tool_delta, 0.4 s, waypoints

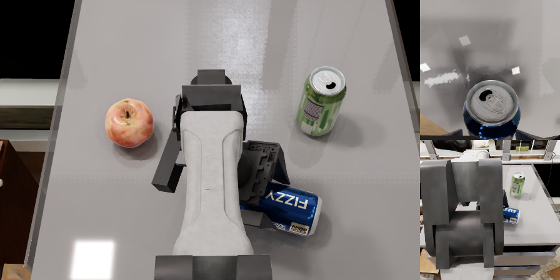R 100 702 303, 35 94 -2, 29 -8 95, 73. Camera 756, 0 86 50, 100 0 0

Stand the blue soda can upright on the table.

R508503521501500500500
